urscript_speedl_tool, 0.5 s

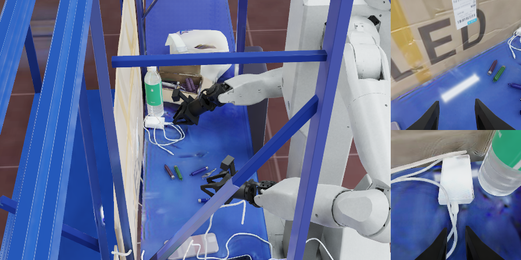R -71 1530 1725, -73 67 13, 14 -5 99, 19. L 36 1418 1300, -84 29 45, 50 14 85, 37. Camera 1564, 0 68 74, 100 0 0

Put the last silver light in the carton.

speedl(in_tool([0.002, 0.004, 0.031, 0.00, 0.00, 0.00]), a=5) # right
rq_move(201) # right
speedl(in_tool([0.000, 0.000, 0.000, 0.00, 0.00, 0.00]), a=5) # left
rq_move(149) # left
